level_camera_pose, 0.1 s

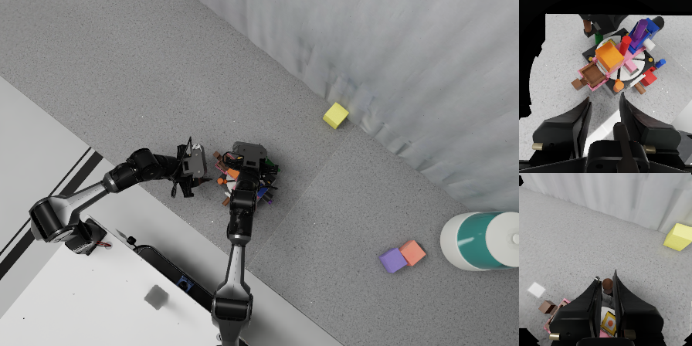R 1 1373 295, 12 64 76, 99 0 -16, 13. L -149 1383 230, 57 82 9, 16 0 -99, 39. Camera 1503, 1 99 16, 100 -1 0
R500843324512564576599500484013 L463846307557582509516500401039

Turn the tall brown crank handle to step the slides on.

R500843320513564576599500483000 L463846307557582509516500401038
